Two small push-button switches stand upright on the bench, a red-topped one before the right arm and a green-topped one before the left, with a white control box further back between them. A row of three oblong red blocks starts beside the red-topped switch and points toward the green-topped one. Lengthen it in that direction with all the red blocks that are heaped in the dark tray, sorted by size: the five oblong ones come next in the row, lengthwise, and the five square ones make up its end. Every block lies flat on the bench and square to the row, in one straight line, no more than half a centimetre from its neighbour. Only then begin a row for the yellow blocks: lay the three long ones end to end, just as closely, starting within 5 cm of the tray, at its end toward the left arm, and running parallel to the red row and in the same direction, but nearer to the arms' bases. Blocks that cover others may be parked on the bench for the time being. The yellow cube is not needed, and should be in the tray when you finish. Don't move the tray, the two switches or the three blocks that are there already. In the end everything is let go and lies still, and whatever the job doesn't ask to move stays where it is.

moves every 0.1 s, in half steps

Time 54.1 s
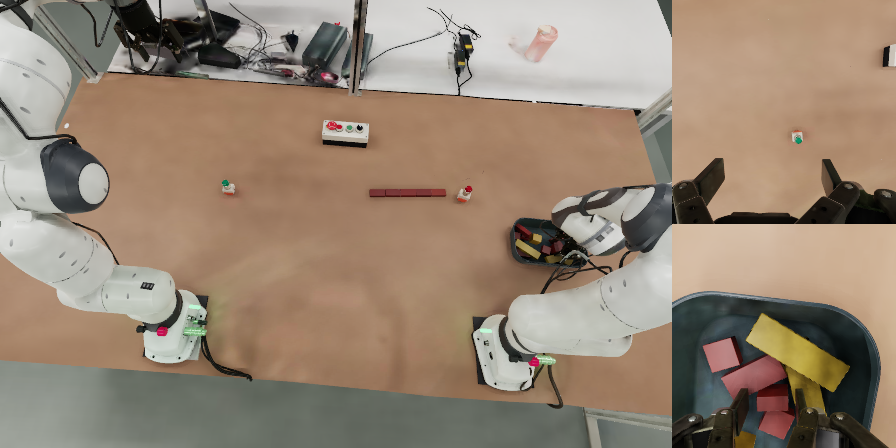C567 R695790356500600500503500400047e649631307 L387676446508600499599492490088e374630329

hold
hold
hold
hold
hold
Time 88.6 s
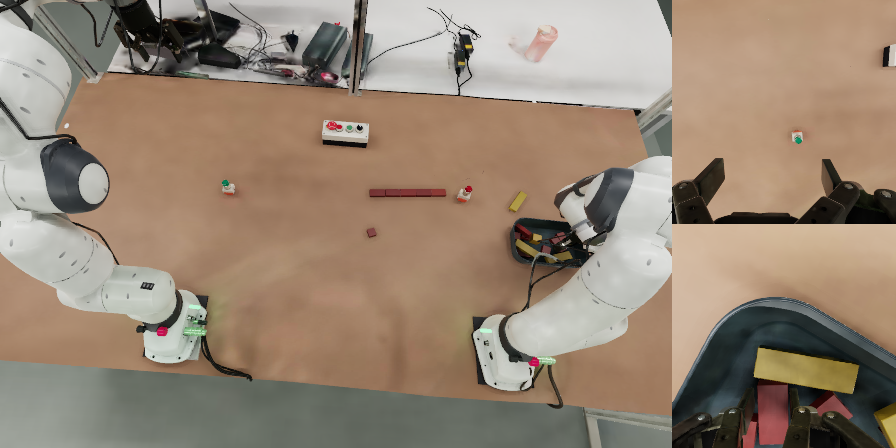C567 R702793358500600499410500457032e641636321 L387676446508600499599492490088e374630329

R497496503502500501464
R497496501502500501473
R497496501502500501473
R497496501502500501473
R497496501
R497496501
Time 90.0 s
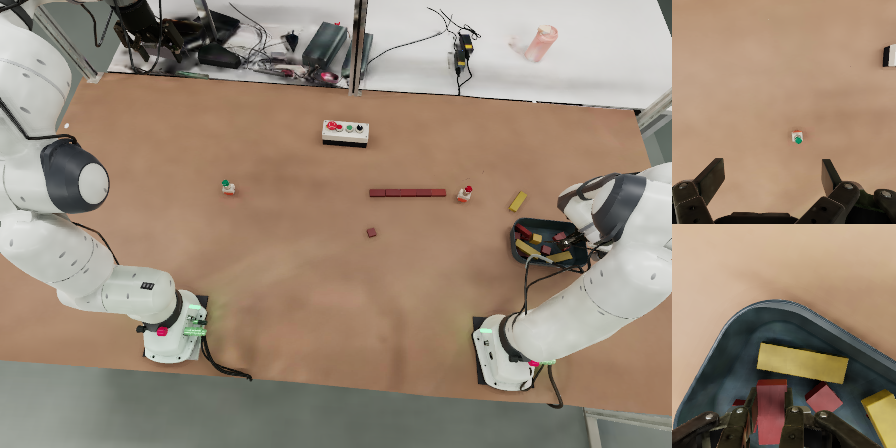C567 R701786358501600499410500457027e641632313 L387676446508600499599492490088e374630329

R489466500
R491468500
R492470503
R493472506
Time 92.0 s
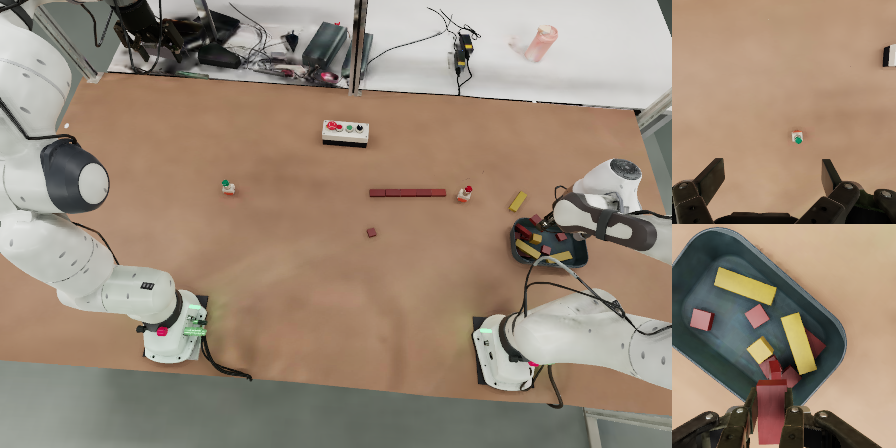C567 R668764368500600500419500441027e656629272 L387676446508600499599492490088e374630329

R315520559500468500490
R319526560500468500490
R322532562501466498490
R327540566500464496490
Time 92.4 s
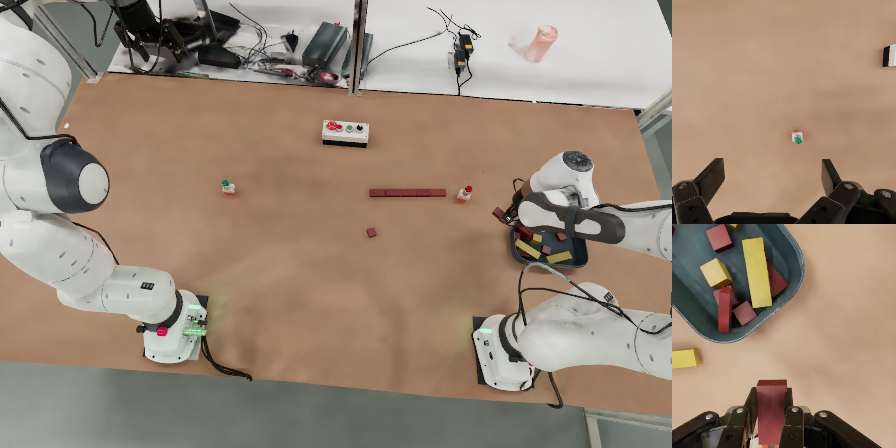C567 R639765374497600501432499427027e653628279 L387676446508600499599492490088e374630329

R330542569498464495490
R332542575497460492490
R335542583498458490490
R334544584500458489490
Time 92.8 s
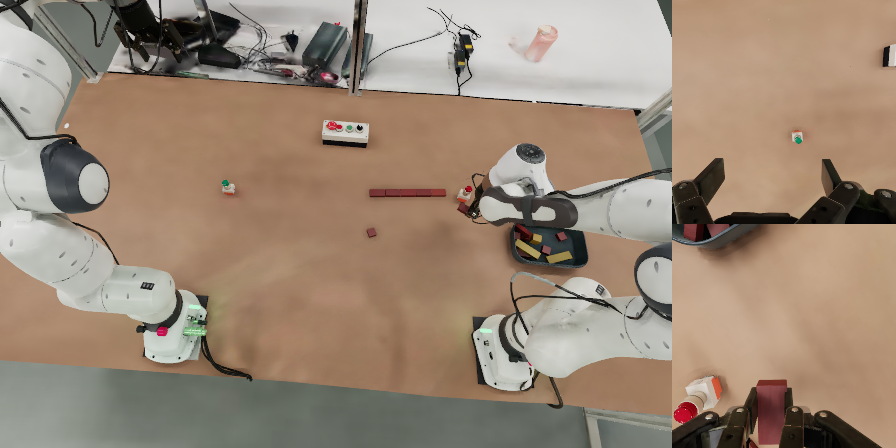C567 R612767381496600500447498415027e641627292 L387676446508600499599492490088e374630329

R331548585500458489490
R325552585500458491490
R321554583499458493490
R316558581499458493490e346562596
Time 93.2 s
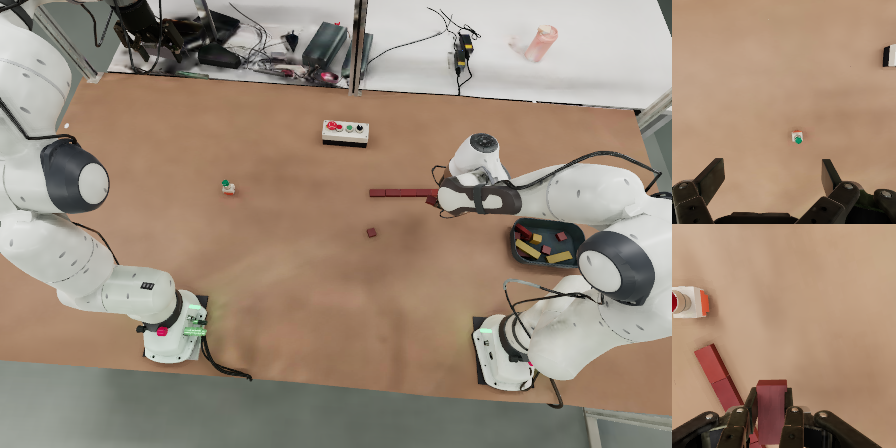C567 R586769390497600502466501406027e623630302 L387676446508600499599492490088e374630329

R314560576497460492490e356572594
R309562571495462496490
R308566569493466497490
R306570568492466499490
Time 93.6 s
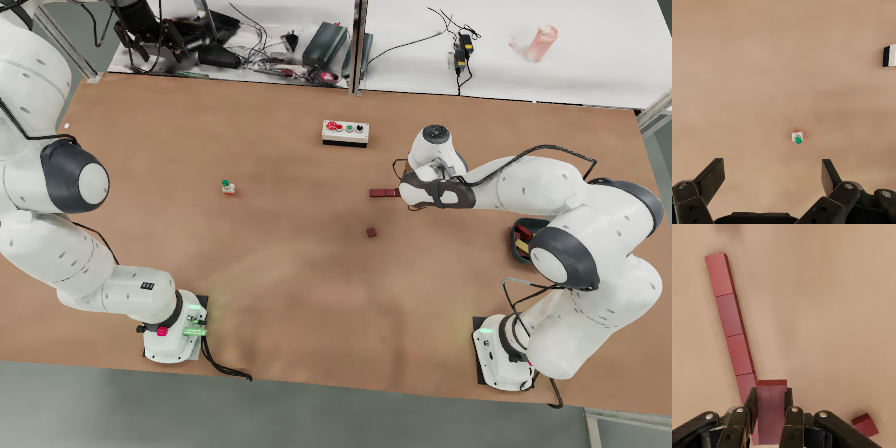C567 R560770400500600504485504401027e607637311 L387676446508600499599492490088e374630329

R307580566492470499490
R307588562491472500490
R330600550489478500490
R353608540488482501490
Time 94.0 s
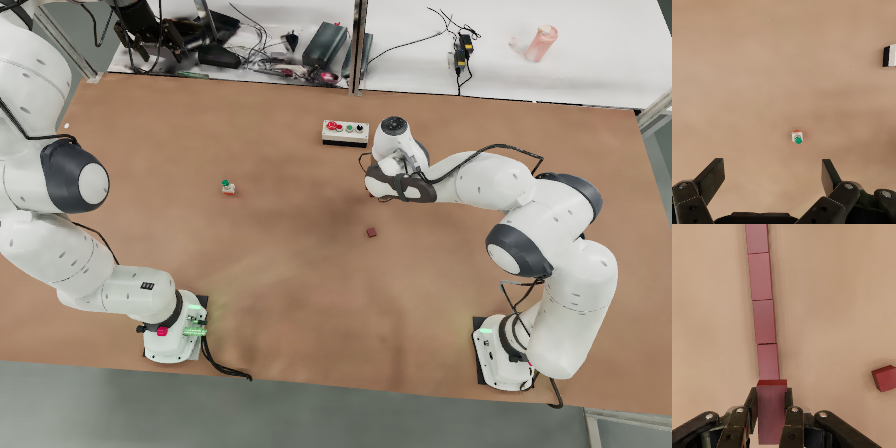C567 R536774408501600505497505400027e594648319 L387676446508600499599492490088e374630329

R389616530488488501490
R416620522489492504490
R443608510489494504490
R459596499488496503490
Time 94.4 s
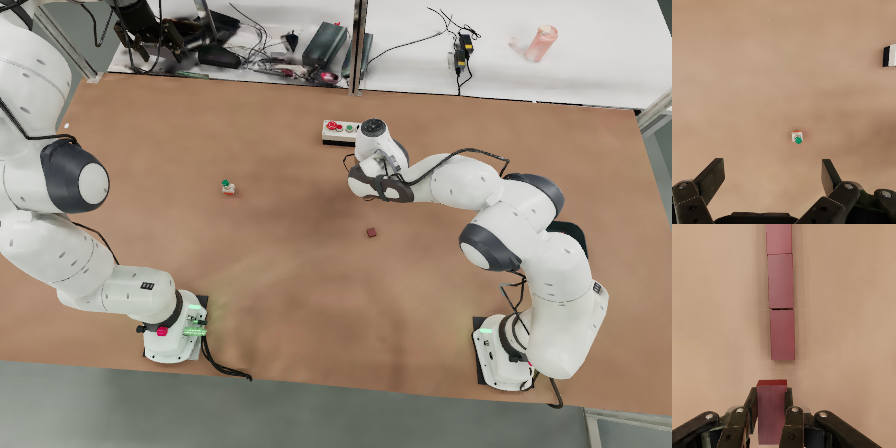C567 R527783413502600505501505400027e587658324 L387676446508600499599492490088e374630329

R471574487489496506490
R477558479489498506490
R478552475489498506490
R478550475489498506490
R478550475489498506490
R478550475489498506490
R478550475489498506490
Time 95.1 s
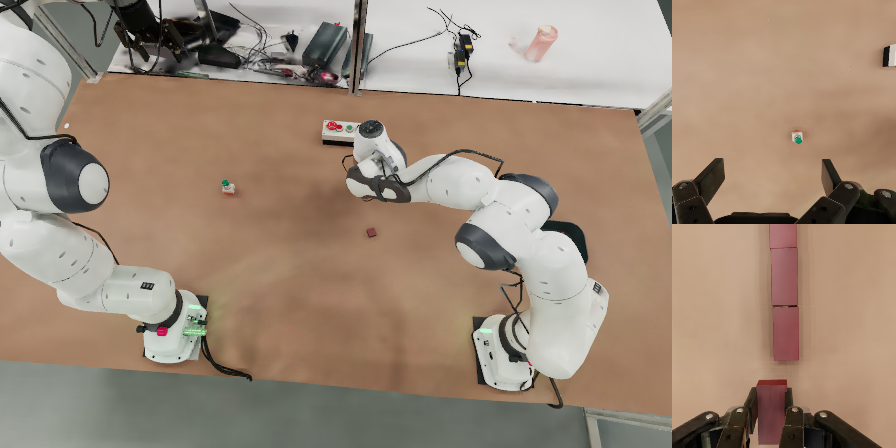C567 R527785414503600505501505400027e586660325 L387676446508600499599492490088e374630329

R478550475489498506490
R483548479489498506490
R489540491492500503490
R493524501
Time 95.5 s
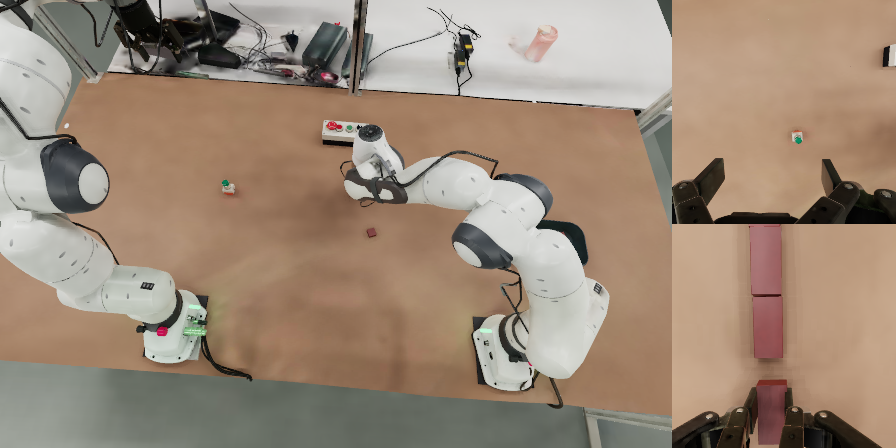C567 R525790410501600499502499400027e585662326 L387676446508600499599492490088e374630329

R494508508
R495496507
R497492503
R499492497
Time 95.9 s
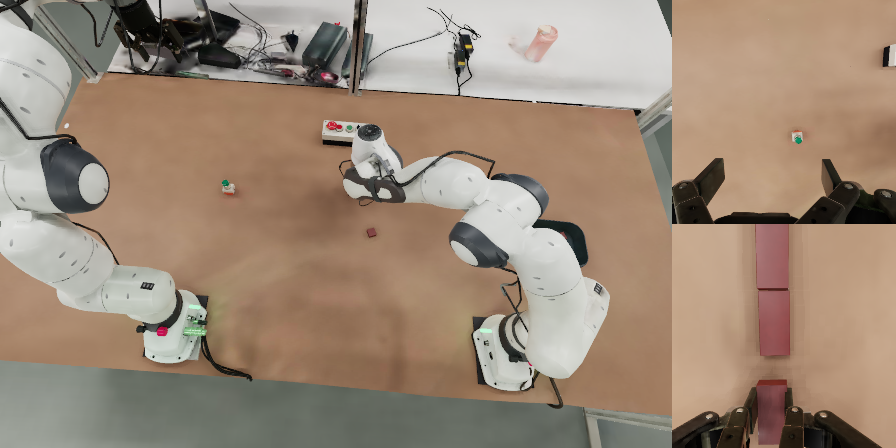C567 R524791412500600500502500400027e584664327 L387676446508600499599492490088e374630329

R502496495
R505498493
R505498493
R504498495
R504498495
R503496497
R503496497
R503496497
R503496497
R502496496
R503496497
R503496497
R506498496
R511500496
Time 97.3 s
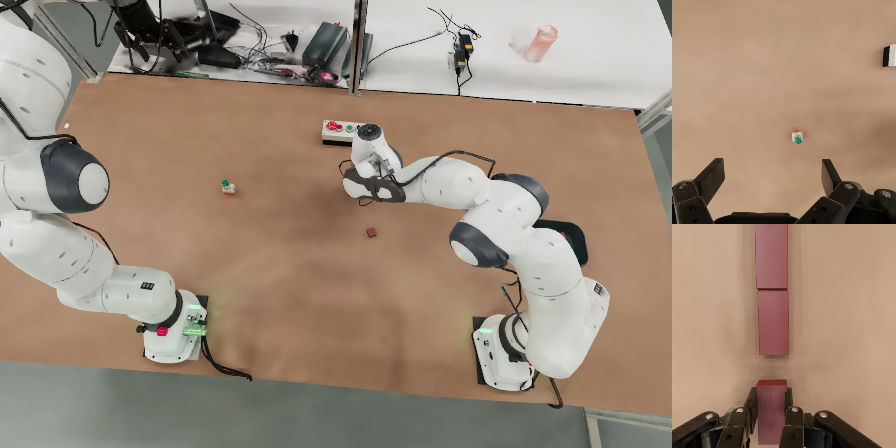C567 R524791411500600499502499400027e584664327 L387676446508600499599492490088e374630329

R519502495
R528504497
R529506499
R527504503
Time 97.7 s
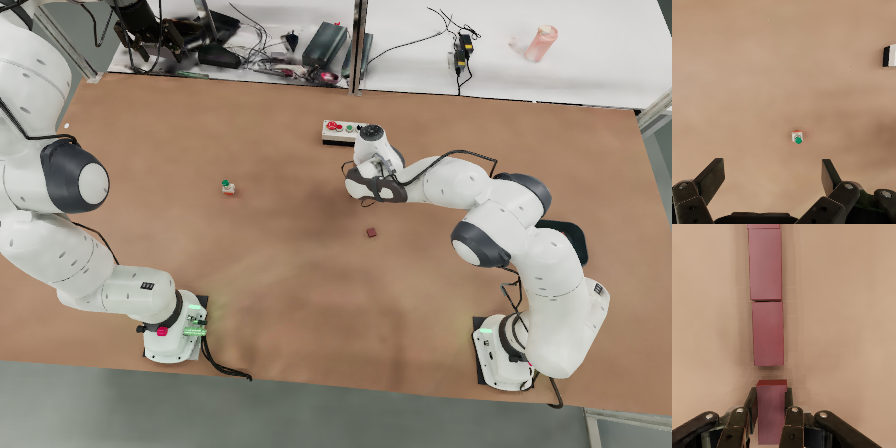C567 R527792410501600498501498400027e585663327 L387676446508600499599492490088e374630329

R520504504
R515502506
R508502506505498504490
R506500507505498504490
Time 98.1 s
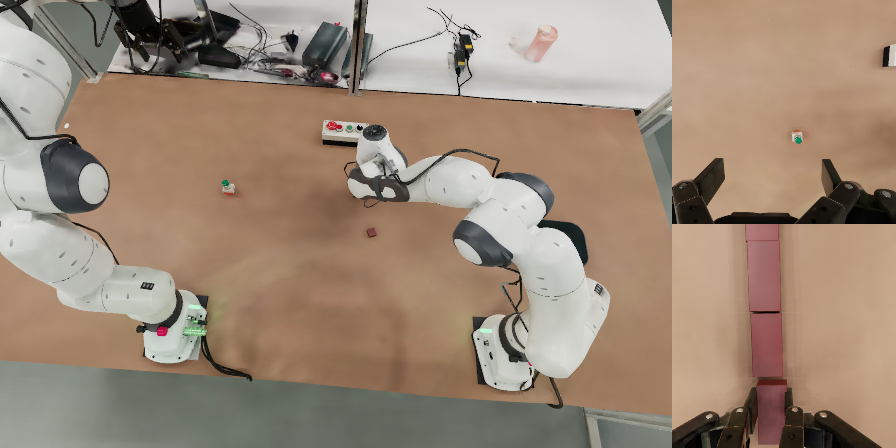C567 R529792410501600498501498400027e586662327 L387676446508600499599492490088e374630329

R506500507505498504490
R506500507
R503500508
R503502508
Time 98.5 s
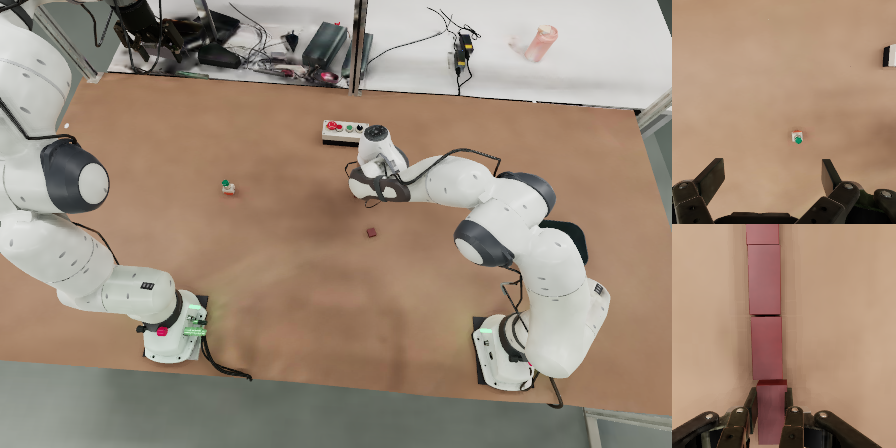C567 R530792410501600498502498400027e586662327 L387676446508600499599492490088e374630329

R503502508
R501502507
R502502505
hold
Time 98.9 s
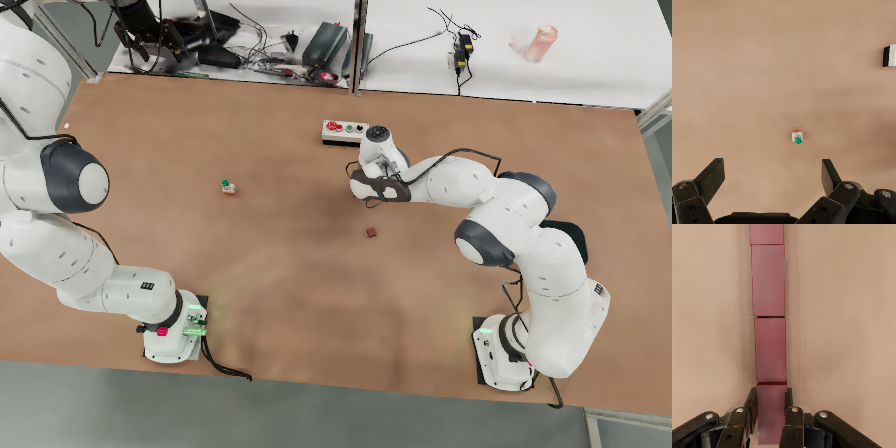C567 R530792411500600499502499400027e586661327 L387676446508600499599492490088e374630329

hold
hold
hold
hold
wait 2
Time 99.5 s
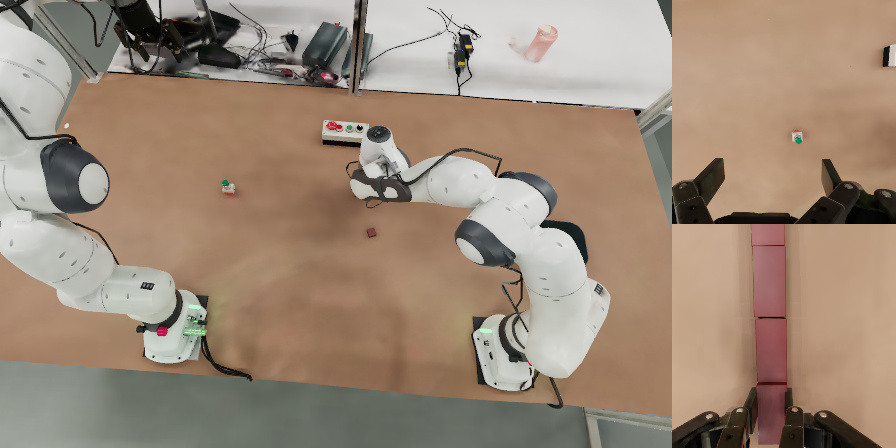C567 R530792411499600500502500400027e587661327 L387676446508600499599492490088e374630329

R498500499500500500520
R498500499500500500520
R498500499500500500520
R498500499500500500515
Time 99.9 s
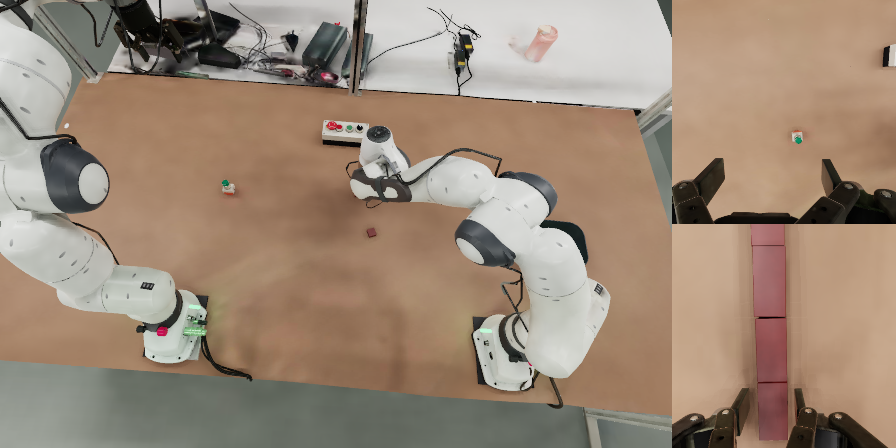C567 R530792411499600500502500400046e587661327 L387676446508600499599492490088e374630329

hold
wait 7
R503484497
R505470493
R520444489501496498500
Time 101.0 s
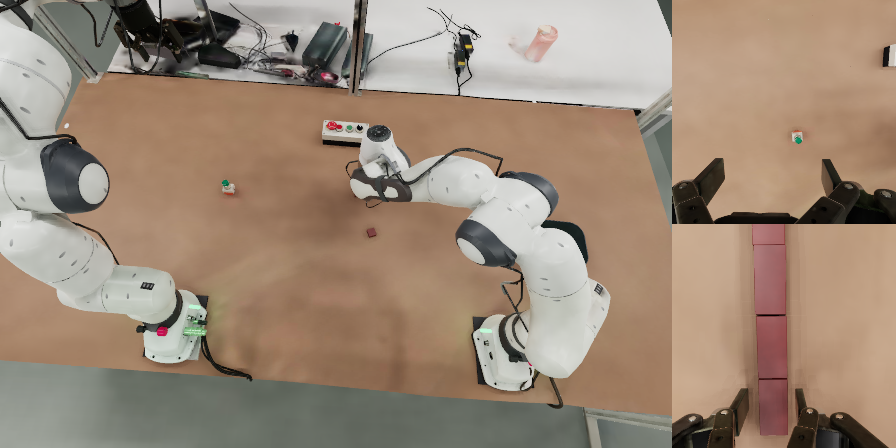C567 R529790411499600500502500400047e587660326 L387676446508600499599492490088e374630329

R534424482499494497500
R581424470499484497500
R625432459498474495500
R668452445499464493500
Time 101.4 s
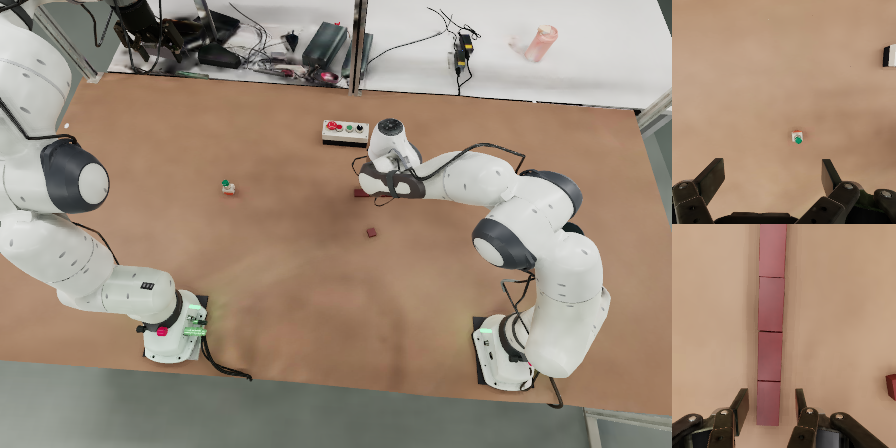C567 R537781408497600499510500401047e594651322 L387676446508600499599492490088e374630329

R692468436501458494500
R699480430502450495500
R699484426502446495500
R694484426503442497500
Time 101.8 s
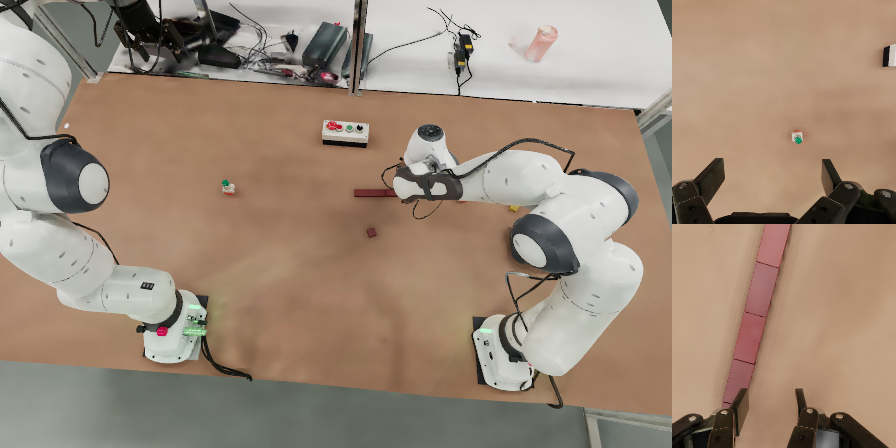C567 R565779400498600498533499406047e607640316 L387676446508600499599492490088e374630329

R691482429503438497500
R688482430503436497500
R687480432503434497500
R684480434505432498500
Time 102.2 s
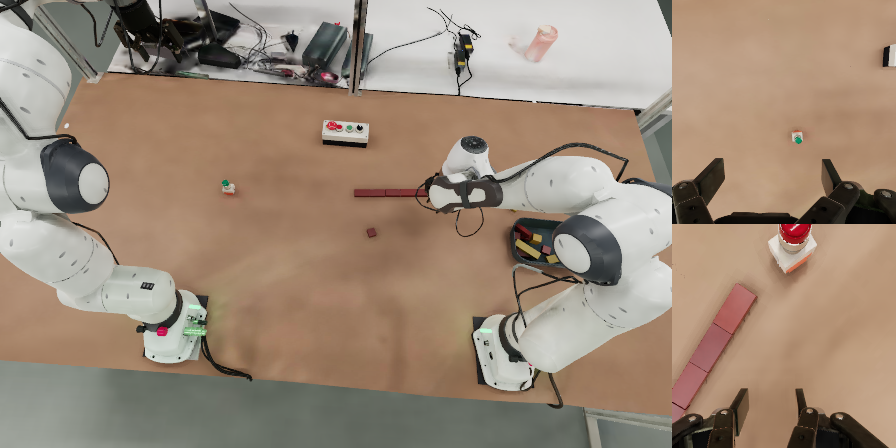C567 R592778389499600498562499421047e620632309 L387676446508600499599492490088e374630329

R683478436505432498500
R680478437505432498500
R680478439504432500500
R677478440504434500500
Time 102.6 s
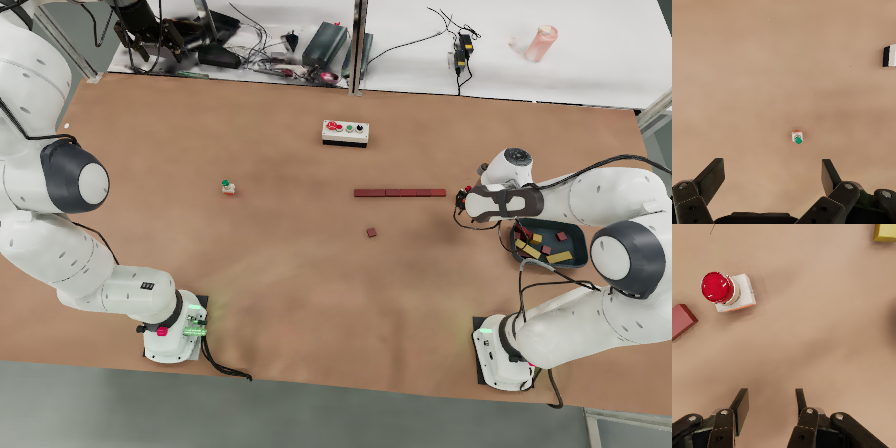C567 R620778379500600498585499447047e632628300 L387676446508600499599492490088e374630329

R676478442504434500500
R676476442504438500500
R675476444506440501500
R677476445506444501500
